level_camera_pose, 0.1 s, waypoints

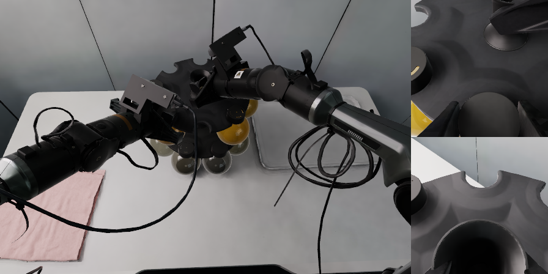R -2 436 439, -59 56 58, 70 0 71, 37. L -80 443 356, 42 54 73, 86 2 -51, 40. Camera 687, 2 84 55, 100 -2 0
R500609360441556558570500571037 L480611339542554573586502449040

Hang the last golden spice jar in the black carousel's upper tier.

R500609360441556558570500572035 L480610339542554573586502449064
